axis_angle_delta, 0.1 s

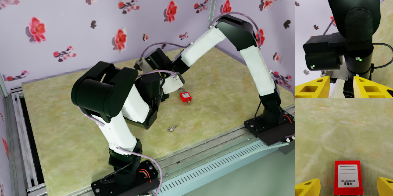R 418 49 48, 70 33 -63, 43 -90 0, 63. L 232 59 188, 77 -63 -1, -36 -42 -83, 26. Camera -492 481 693, 72 -37 -58, -46 -89 0

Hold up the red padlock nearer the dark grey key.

right position: 0.3 0.1 -1.3; rotation: 0.01 0.32 -0.95 0.2; gripper: 6.4
left position: 0.0 0.0 0.0; rotation: 0.80 0.60 -0.01 0.2; gripper: 2.6
